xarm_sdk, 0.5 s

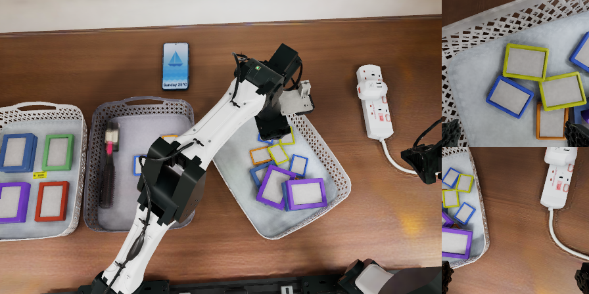R 241 -373 261, 53 23 -82, 25 -96 -11, 88. L 389 -112 98, 8 -28 -96, -98 -17 -4, 74. Camera 16 28 905, 36 -1 -93, -4 -100 -1
right.set_servo_cartesian([241.0, -372.7, 261.5, -172.2, -34.2, 9.9])
right.set_gripper_position(850)
left.set_servo_cartesian([388.7, -111.9, 98.4, -177.8, -16.7, -80.9])
left.set_gripper_position(716)

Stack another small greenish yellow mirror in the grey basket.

right.set_servo_cartesian([241.2, -372.6, 261.5, -172.3, -34.2, 10.0])
left.set_servo_cartesian([387.0, -144.8, 51.8, -179.1, -16.8, -84.3])
left.set_gripper_position(710)
